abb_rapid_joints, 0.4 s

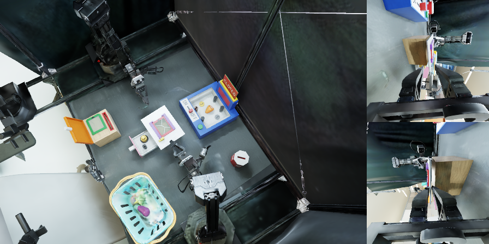R joints -20 27 61 -22 -89 91, 50 -65 107, -4 100 0, -2 0 -100, 4. L joints 24 -1 80 23 -68 -94, 44 155 119, 3 -97 -22, 1 -22 98, 29. Camera -33 -301 1193, 15 26 -95, 86 -50 0
T_ROB_R: MoveAbsJ [-19.7,26.8,61.4,-21.6,-89.2,91.3], vmax, fine, tool0;
T_ROB_R: g_MoveTo 3.8;
T_ROB_L: MoveAbsJ [23.9,-1.0,79.8,22.8,-68.0,-94.3], vmax, fine, tool0;
T_ROB_L: g_MoveTo 28.9;

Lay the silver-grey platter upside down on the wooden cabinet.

T_ROB_R: MoveAbsJ [-20.3,30.1,60.8,-21.7,-91.3,89.6], vmax, fine, tool0;
T_ROB_R: g_MoveTo 0.0;
T_ROB_L: MoveAbsJ [22.2,6.9,77.3,20.2,-73.8,-91.4], vmax, fine, tool0;
T_ROB_L: g_MoveTo 30.0;
